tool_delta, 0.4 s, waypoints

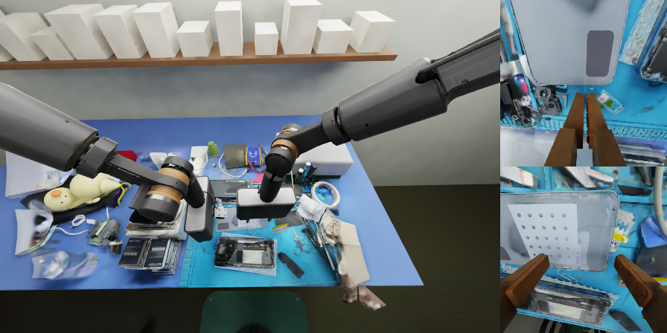R 17 513 188, -11 99 -1, 99 11 9, 60. L -132 515 179, 0 100 1, 10 1 -100, 2. Base. Camera 539, -1 80 61, 100 2 0

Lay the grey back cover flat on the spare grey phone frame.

R500500503500500500499 L500501503500500500499 B500500500
